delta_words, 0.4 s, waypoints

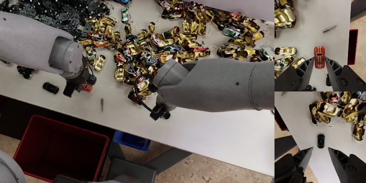R 91 766 183, 0 100 0, 65 0 76, 41. L -202 792 273, 1 100 0, -35 1 -94, 29. Camera 842, 0 95 30, 100 0 0

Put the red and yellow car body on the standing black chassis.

R right 0 open 1 L left 108 up 13 away 7 cw 4 close 11
